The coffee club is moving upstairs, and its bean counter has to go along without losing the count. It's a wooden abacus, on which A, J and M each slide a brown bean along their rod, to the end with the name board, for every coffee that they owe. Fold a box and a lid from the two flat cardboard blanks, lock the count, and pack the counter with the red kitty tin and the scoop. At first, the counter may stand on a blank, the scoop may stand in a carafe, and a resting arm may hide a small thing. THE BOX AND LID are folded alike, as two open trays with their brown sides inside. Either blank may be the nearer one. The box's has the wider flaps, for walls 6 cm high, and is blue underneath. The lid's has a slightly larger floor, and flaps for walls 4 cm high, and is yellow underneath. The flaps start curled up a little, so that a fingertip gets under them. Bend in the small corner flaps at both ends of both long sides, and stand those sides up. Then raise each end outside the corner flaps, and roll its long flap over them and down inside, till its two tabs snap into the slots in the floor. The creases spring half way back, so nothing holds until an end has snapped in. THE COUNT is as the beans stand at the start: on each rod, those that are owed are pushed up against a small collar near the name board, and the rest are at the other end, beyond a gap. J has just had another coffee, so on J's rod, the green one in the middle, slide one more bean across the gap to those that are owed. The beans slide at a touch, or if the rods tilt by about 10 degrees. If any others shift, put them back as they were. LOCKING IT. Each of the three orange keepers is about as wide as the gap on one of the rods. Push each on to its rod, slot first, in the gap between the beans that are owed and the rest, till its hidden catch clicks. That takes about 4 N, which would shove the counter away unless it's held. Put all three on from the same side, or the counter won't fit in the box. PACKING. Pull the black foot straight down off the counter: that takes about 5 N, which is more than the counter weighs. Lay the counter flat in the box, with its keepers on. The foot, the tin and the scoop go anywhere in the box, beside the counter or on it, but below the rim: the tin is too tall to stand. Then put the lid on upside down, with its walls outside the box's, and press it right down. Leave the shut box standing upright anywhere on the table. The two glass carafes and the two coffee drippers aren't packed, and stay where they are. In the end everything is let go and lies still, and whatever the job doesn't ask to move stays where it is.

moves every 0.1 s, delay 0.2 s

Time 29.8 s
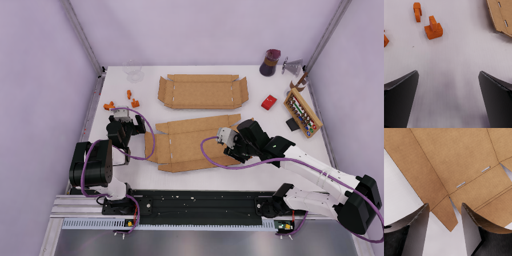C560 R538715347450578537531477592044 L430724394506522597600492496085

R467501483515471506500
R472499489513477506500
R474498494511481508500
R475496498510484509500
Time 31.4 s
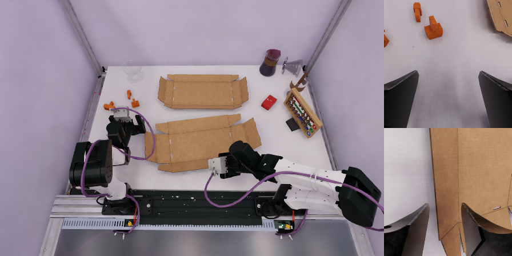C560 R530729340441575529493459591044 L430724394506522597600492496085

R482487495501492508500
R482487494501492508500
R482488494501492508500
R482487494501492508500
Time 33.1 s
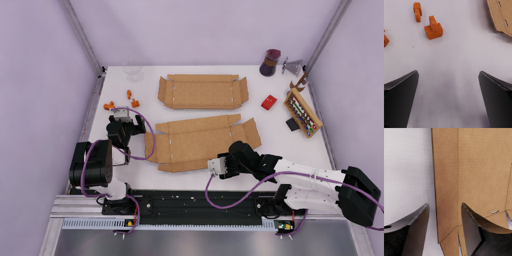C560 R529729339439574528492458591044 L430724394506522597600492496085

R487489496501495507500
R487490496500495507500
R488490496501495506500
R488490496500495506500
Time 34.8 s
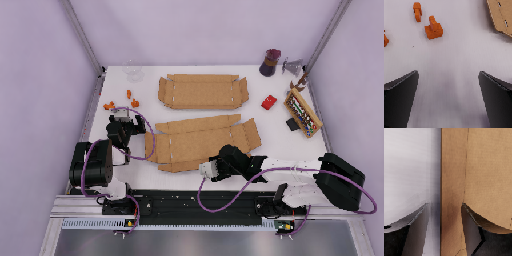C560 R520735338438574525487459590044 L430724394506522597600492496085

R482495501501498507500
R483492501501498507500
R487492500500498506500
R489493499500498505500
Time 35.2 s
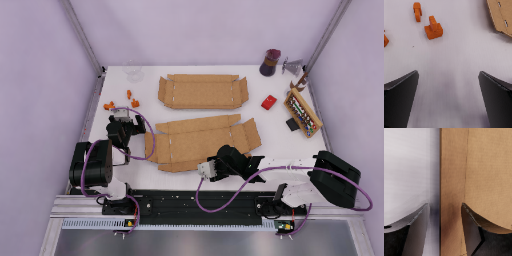C560 R518736339437573525487458590043 L430724394506522597600492496085

R490493498499498505500
R490493498499499505500
R491493498499499504500
R491493498499499504500
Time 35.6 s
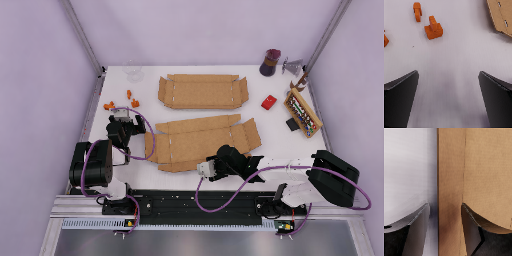C560 R518736339436573526488457590043 L430724394506522597600492496085

R491493498499498504500
R491493498499498504500
R491493498499498504500
R491493498500498504500
R491493498500498504500
R491493498500498504500
R491493498499498504500
R491493498499498504500
R491493498500498504500
R491493499500499504500
R491493499500499504500
R491493499500499504500
R492493499500499504500
R492493499500499504500
R492493499499499504500
R492493499499499504500
R492493499499499504500
R492493499500499504500
R492493499500499504500
R492493499500499504500
R492495500500498504500
R493497501500499504500
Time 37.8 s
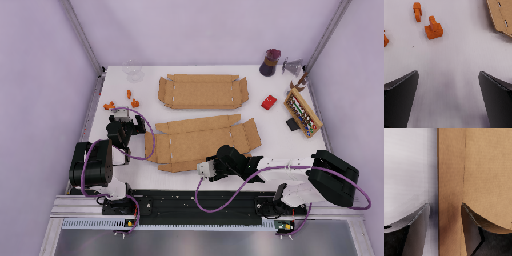C560 R517736339436572526488458590043 L430724394506522597600492496085

R493498501500498503500
R493500501500498503500
R495500500500498503500
R496500499
R498500498
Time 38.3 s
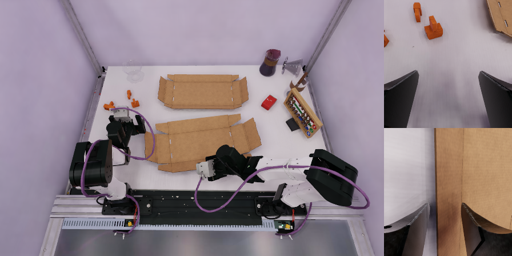C560 R516736340435571526489457589043 L430724394506522597600492496085

R498500498
R498500498
R498500497
R498500497
R498500497
R498500498
R498500498
R498500498
R498500497
R498500497
R499501497
R499500498
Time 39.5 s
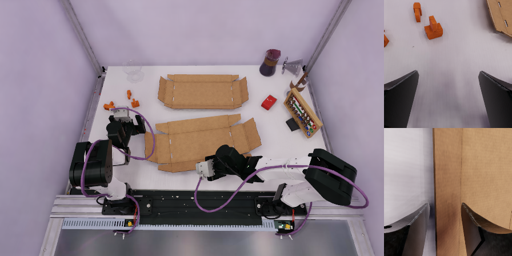C560 R515736340434571526489456589043 L430724394506522597600492496085

R499500498
R499501498
R499501497
R499500497
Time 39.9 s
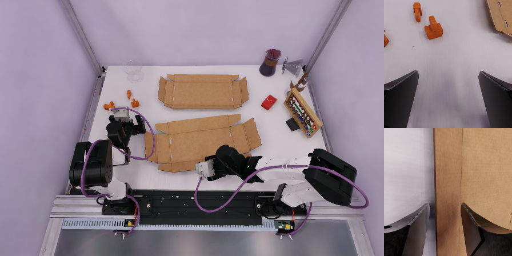C560 R515736340434570526489457589043 L430724394506522597600492496085

R499500497
R499500498
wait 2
R500501498
R499500498
R499498500499499500489 L502486499495498499500
R500496502499499500489 L504471497490496497500
R500493504499499500492 L505457497487495496500
R500489507500499500489 L507461495482493494500
R498485508500499501489 L507488489472491493500
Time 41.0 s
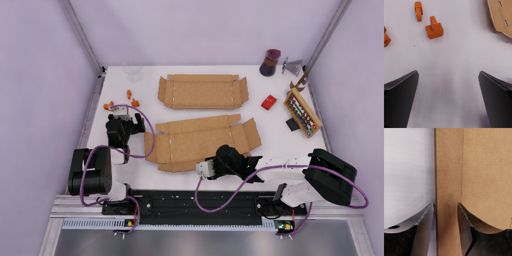C560 R515736340434571525489457590033 L430718394505523597600492497085

R495480510501498502482 L508521482462490491500
R495477511501498502489 L507533478460489491500
R495480508501498502488 L506531477462488492500
R497487503500498501494 L506527478464488492500
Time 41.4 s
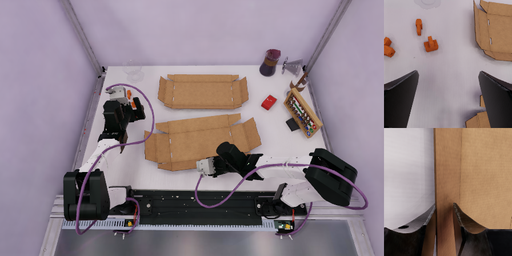C560 R516734343434571526489457590014 L433705395501539592599486505085

R498490500500498501488 L507522479465488492495
R498492499500499501491 L507517479467488493495
R499493497494501499494 L507515479468487493495
R501497494488502497500 L508515478468488493500
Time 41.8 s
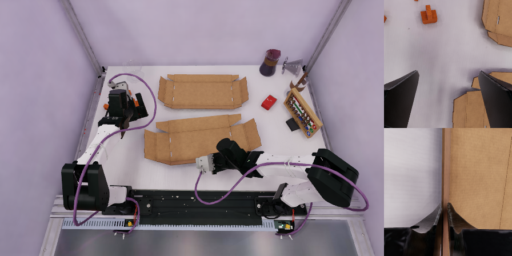C560 R515732344434570527489456589005 L435708393497562579597482517083

R502496494483504496500 L508514477468488493500
R502497492480505495500 L508512476468488493500
R503500491479506494498 L509510475468488494500
R505501490478506493498 L510509475468489494500
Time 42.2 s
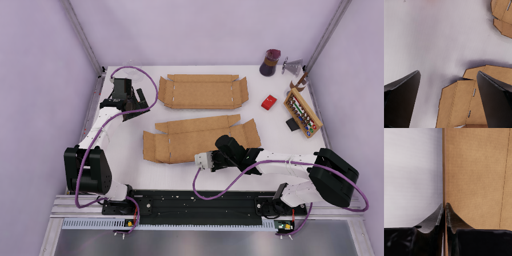C560 R514730345435573522491464593003 L438710391495582557593482533080

R507502489478507493498 L511512474468489493500
R508502489478507492498 L512515472468489493500
R509502488480506493498 L511519472472491493500
R509503489483505493498 L510518474476493494500
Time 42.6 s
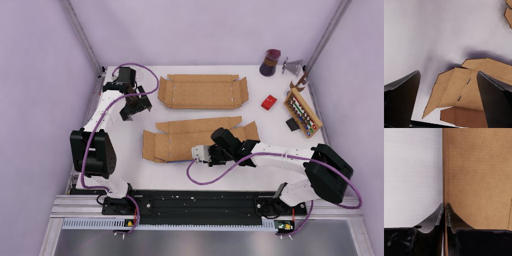C560 R513729344438577513495479598003 L440712389495593535588488546080

R509503489486504494498 L508516477481494495500
R509502490488503495498 L507511482485495496500
R508502490489503495498 L506509486488496497500
R509503490489503495498 L506508488489496497500
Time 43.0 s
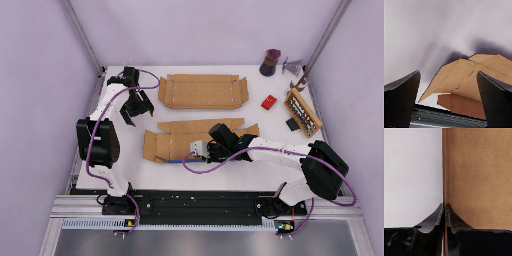C560 R513729344440580508498489599003 L442718385497598519585493552080

R508503491490502495498 L505509488489497497500
R508503491491502495498 L504506489491497498500
R509503491492501495498 L503504489492498498500
R509503491493501495498 L503500490494498498500
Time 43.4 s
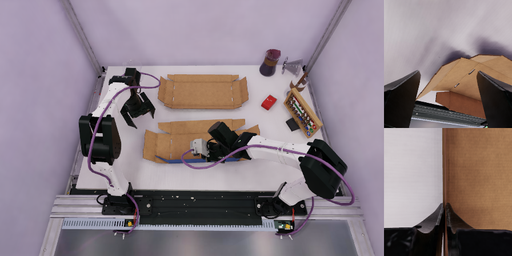C560 R513729343441580505500493600003 L443720384498599513584494554080

R509503492494501495498 L503500491494499499500
R509505492494501495498 L503500491495499499500
R509506492494501495498 L503500491495499499500
R509506492494501495498 L502500491495499499500
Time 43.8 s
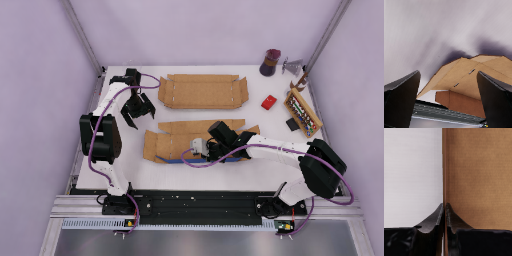C560 R513729343441581504500495600003 L443721384499599512583494555080

R509506492494501495498 L502500491495499499500
R509506492494501495498 L502500491495499499500
R509506492494501495498 L502500491495499499500
R508506492495501496498 L502500491495499499500
R508505493496500496498 L502500491495499499500
R507505493497500496498 L501500494496499499500
R507505494497500496498 L501501496
R507505494497500496498 L500501498
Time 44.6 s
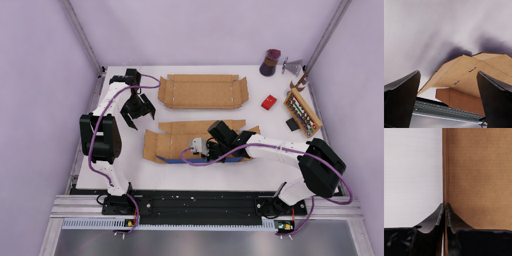C560 R513729343441581504501496600003 L443720382500600509583495556080

R508504495497500496498
R507505494497500497498
R507504494497500497498
R507504494498500497498
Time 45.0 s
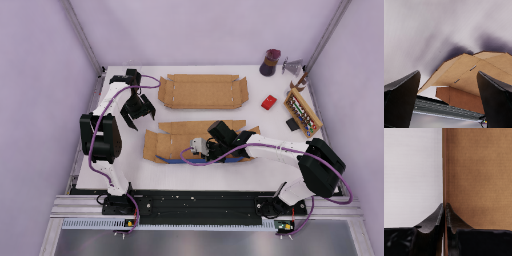C560 R514729343442581503501497600003 L443720382500600509583495556080

R507504494498500497498
R507504494498500497498
R507504495498500497498
R507504495498500497498
R507504495498500497498
R507504495498500497498
R507504495498500497498
R507504495498500497498
R506503496498500498498
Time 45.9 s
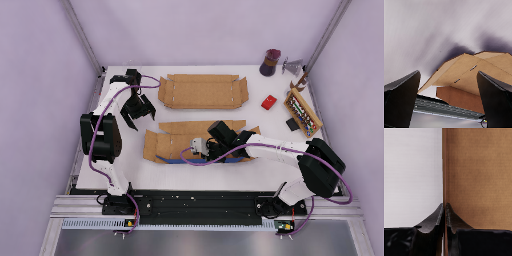C560 R514729343442581503501497600003 L444721381500600508583496556080

R504503497
R503502498
R502501498
R501501499
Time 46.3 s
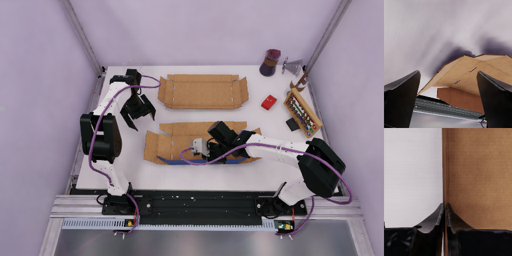C560 R515730342443582502501499600003 L444721381500600508583496556080

hold
hold
hold
hold
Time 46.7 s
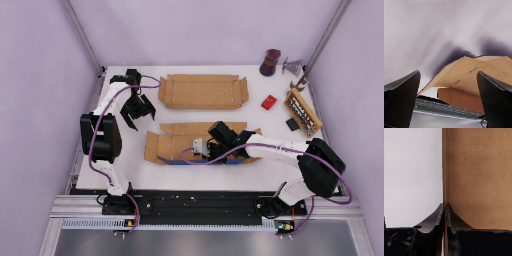C560 R515730342444583501501499600003 L444721381500600508583496556080

hold
R500501500 L502515500
R500502500 L504530500501499499500
R500502500 L504536500
R500503500 L506546499501499498500
R499504500 L509547504503499497500
R499503501 L509540505504499497500
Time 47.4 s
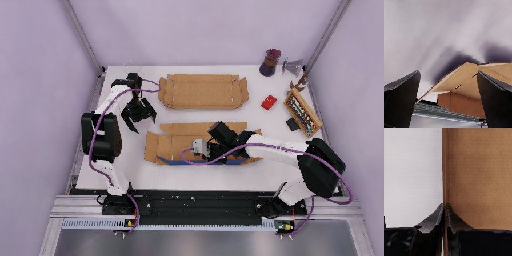C560 R516731341444583501501500600003 L444728380500600506582496557080

R499503501 L521521505506502495500
R499502501 L532501505509505493500
R498502501 L541486502510509490494
R498501501 L544476498510512489494
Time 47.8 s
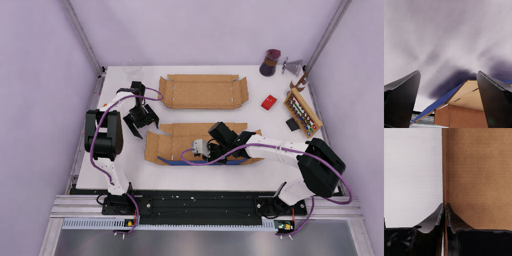C560 R516731341444583501501500600003 L447737380503600507582493557080

R498501502 L547472495507510491485
R498501502 L546472495504507496488
R498501502 L531476499500503501490
R497501502 L515478504498500505500
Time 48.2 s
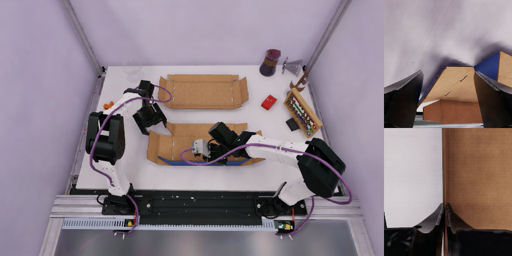C560 R516731341444583501502501600003 L460732380510599513587485547064

R498501502 L488486510498500505507
R497501502 L472494511497502505508
R498501502 L476499518496505506514
R497501502 L484500526496508508509
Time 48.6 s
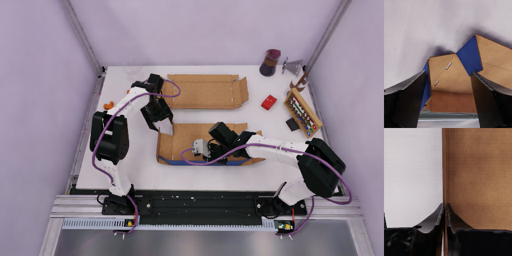C560 R516731341444583501502500600003 L464726383509599512588486546069

R497501502 L502503533496511510513
R497501502 L511507530495513512508
R497501502 L508506515495511510506
R498501502 L506514502495512510500
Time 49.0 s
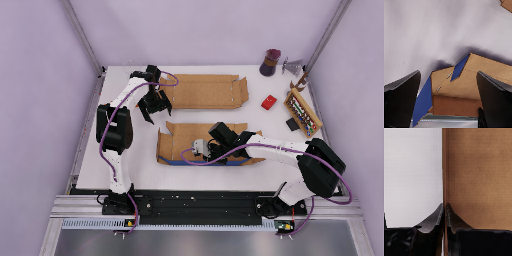C560 R516731341444583501502500600003 L462726395505599510590491542084

R497501502 L499518492495511510500
R497501502 L499520495496511510500
R497501502 L499519499498509508500
R498501502 L499517499499508507500
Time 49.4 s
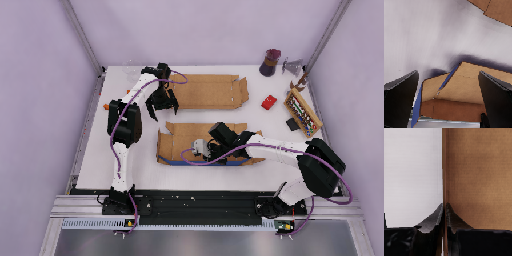C560 R516731341444583501502500600003 L466730396499600505594499534085

R498501502 L497513498501506505500
R498501501 L496512499502505504500
R498501501 L495514498501504504500
R498501501 L496513497501504504500
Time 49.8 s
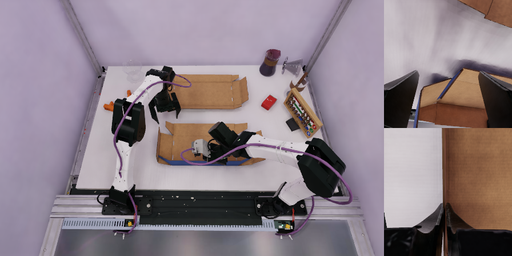C560 R516731341444583501502500600003 L467734396497600503595502530085

R498501501 L497512498501504504500
R498501501 L497514497501505504500
R498501501 L496511497501504503500
R499501502 L496509497501504503500
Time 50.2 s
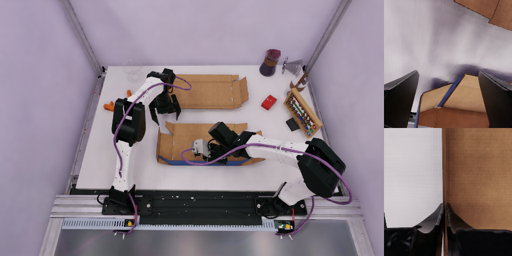C560 R516731341444583501502500600003 L466737395496600503596503529085

R499501502 L496506498501503503500
R499501502 L496504499501503503500
R498501501 L496504499501503503500
R498501501 L496503498501503503500
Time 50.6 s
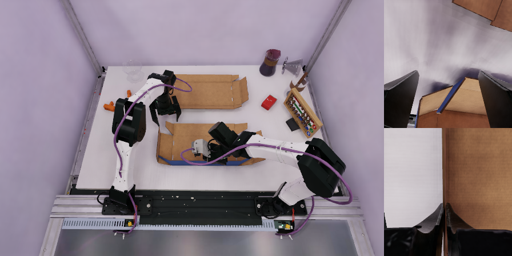C560 R516731341444583501502500600003 L467738395496600503596503528085

R498501501 L495503498501503503500
R498501501 L495503498501503503500
R498501501 L495503498501503503500
R498501501 L495503498501503503500
R498501501 L495503497501503503500
R498501501 L496502498501503503500
R498501501 L498499500501502502500
R499501502 L500496502
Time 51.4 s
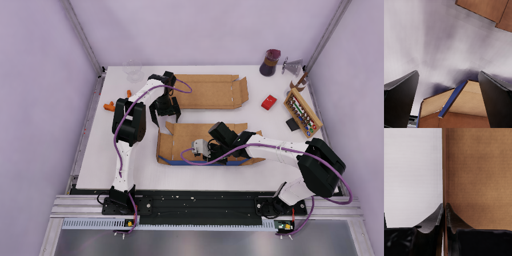C560 R516731341444583501502500600003 L465740394494600502596505527085

R499501502 L500496502
R499501502 L500496502
R498501501 L500496502
R498501501 L500496502
R498501501 L500496502
R498501501 L500496502
R498501501 L500496502
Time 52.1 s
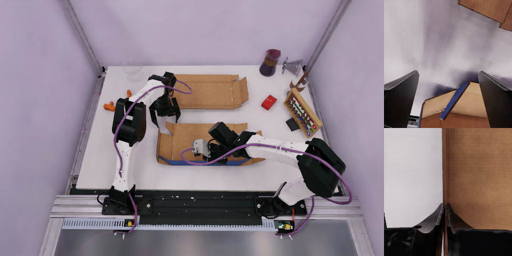C560 R516731341444583501502500600003 L465740394493600503596506526085

R498501501 L501496501
R498501501 L501496501
R499501502 L501496501
R499501502 L501496502
R499501502 L500496502
R498501501 L500496502
R498501501 L502494502
R498501501 L503491502
R498501501 L503491495
R498501501 L502493487501500499500
